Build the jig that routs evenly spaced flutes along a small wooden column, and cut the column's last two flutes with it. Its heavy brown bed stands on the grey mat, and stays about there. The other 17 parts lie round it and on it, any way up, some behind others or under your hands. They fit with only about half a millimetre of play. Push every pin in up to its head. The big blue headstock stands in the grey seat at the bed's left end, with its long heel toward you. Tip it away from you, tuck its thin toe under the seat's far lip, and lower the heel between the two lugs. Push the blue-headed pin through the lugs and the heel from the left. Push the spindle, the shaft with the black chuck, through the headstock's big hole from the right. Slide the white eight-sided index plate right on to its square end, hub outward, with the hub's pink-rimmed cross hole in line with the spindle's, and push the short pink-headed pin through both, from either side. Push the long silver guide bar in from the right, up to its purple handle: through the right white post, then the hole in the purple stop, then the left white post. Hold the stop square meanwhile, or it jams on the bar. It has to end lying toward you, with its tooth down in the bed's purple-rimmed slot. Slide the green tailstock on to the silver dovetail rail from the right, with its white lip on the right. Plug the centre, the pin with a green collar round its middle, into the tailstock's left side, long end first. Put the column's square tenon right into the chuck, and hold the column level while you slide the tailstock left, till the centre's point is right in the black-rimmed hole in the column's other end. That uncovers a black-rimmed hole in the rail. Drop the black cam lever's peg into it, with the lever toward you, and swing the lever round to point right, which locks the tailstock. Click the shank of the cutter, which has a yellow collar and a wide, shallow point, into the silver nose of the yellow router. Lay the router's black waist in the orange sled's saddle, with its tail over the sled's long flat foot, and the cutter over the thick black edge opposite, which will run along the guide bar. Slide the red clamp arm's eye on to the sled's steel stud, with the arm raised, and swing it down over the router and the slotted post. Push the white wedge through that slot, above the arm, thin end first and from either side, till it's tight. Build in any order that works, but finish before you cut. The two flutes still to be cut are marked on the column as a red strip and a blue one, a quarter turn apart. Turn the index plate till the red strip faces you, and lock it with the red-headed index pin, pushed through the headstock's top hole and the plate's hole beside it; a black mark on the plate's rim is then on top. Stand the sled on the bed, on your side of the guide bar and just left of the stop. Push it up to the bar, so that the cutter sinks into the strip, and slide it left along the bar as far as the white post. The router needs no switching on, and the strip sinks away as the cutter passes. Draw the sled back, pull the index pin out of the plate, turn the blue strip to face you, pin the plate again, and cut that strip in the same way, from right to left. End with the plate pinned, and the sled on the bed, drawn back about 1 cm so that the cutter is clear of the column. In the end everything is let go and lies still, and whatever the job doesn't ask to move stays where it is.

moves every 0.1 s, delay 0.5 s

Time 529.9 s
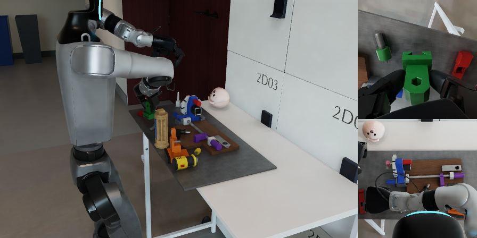C524 R476612534526596513448503585026e487559469 L490582554516599501598484512034e424535553

R500494502
R500495502
R500495502
R501496502
